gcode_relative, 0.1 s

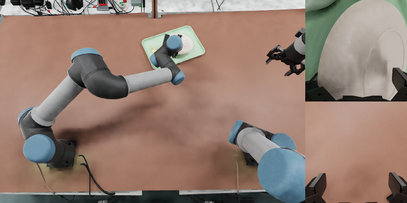R 334 -529 317, 4 1 -100, -66 -75 -3, 85. L 669 -133 43, 54 -18 -82, 78 -26 57, 85. Camera -102 21 1029, 37 1 -93, -1 -100 -2

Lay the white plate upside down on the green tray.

T2 G91 G1 X-3.4 Y1.4 Z-0.1 A0.1 B0.2 C-0.2 S84.9
